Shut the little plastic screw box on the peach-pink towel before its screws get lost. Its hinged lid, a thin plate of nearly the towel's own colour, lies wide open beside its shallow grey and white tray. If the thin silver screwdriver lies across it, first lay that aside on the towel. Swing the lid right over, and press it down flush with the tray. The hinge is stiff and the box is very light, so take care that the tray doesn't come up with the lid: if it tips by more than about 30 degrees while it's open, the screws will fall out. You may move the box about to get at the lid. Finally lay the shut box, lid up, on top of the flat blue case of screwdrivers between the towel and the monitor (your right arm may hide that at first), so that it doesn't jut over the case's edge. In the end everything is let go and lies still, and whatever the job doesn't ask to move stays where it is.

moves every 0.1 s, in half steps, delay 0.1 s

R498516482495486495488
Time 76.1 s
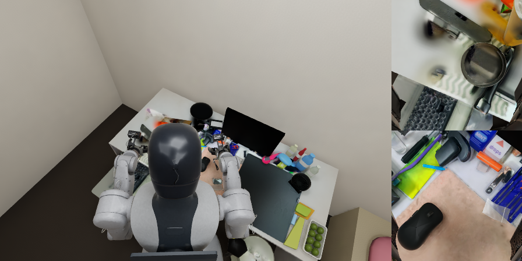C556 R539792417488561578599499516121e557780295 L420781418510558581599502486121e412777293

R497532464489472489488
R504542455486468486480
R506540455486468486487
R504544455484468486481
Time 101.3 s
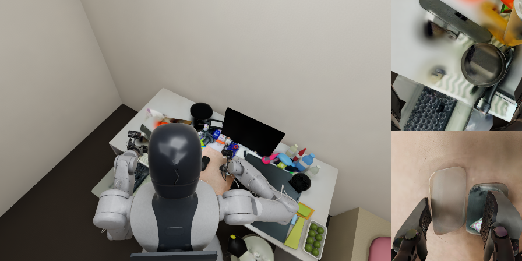C556 R553832394474590535596527503052e606746308 L420781418510558581599502486121e412777293

R524504487494502535495
R527506490494502535493
R529508492494502533495
R525510493494504519500
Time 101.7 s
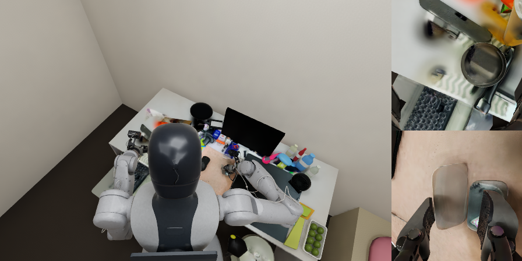C556 R554830393452581534586550504046e607743305 L420781418510558581599502486121e412777293

R523512493496504519494
R519510491496502529495
R519512491495502521500
R519514493495502521495
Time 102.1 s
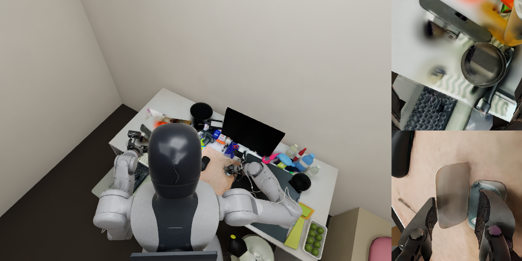C556 R556829393436570533574567503040e606746305 L420781418510558581599502486121e412777293

R519512493496502529500
R518514496496502519500
R512516496
R509516495
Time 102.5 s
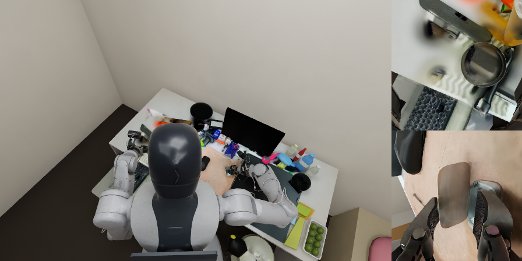C556 R557829393427560533564577503037e604749306 L420781418510558581599502486121e412777293

R509516493
R509516493
R509516493
R509516493
R509516491
R509516491
R509516491
R509516491
R509516491
R509516491
R505508495496502486509
R500500498497502474509
R498492500498500470516
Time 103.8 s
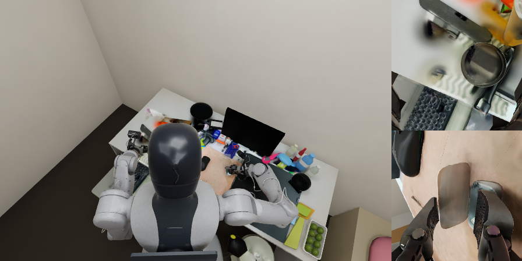C556 R557829394432565534570572501042e605747306 L420781418510558581599502486121e412777293

R496486501498498472513
R498492502500498472508
R500498502500498472500
R502504498500500472500
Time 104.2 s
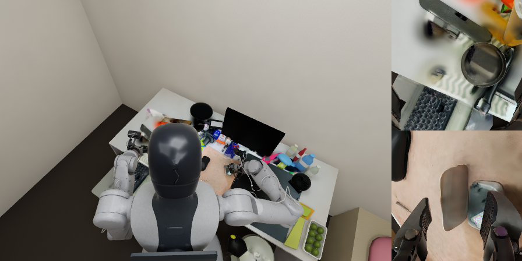C556 R557828394445577533582558500054e608743305 L420781418510558581599502486121e412777293

R502502500502500471500
R501512496500498472500
R499520496501498474500
R496514497500498486500
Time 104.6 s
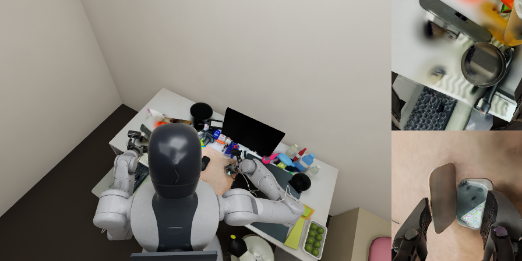C556 R559831394463587533592539501054e608741306 L420781418510558581599502486121e412777293

R499512494500500498495
R505514489499500504495
R504514487497500504490
R504512487496500503492
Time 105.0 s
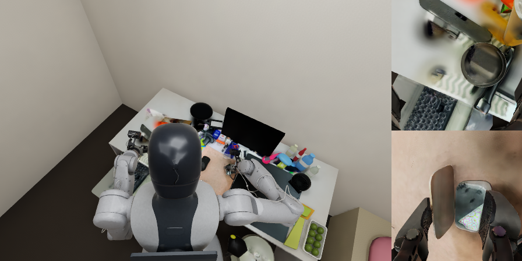C556 R559831394464586535593538502048e608742306 L420781418510558581599502486121e412777293

R504508487496500515492
R504506487495500527495
R515508490496502529495
R517508492496502529500
